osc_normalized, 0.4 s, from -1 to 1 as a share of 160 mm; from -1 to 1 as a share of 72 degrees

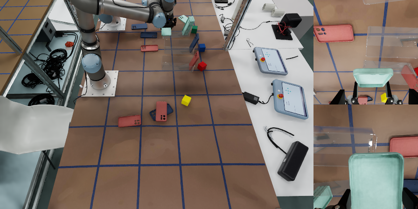R 499 -12 212, 0 34 -94, -100 -1 0, 73. L 499 79 286, 1 -57 -82, 100 1 0, 88. Camera 431 -1136 1006, -1 50 -87, 100 -1 -1

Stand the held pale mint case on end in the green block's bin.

[0.000, 0.000, 0.000, 0.000, 0.000, 0.000, -0.14, -0.010, -0.159, -0.230, -0.005, -0.002, -0.001, -1.00]
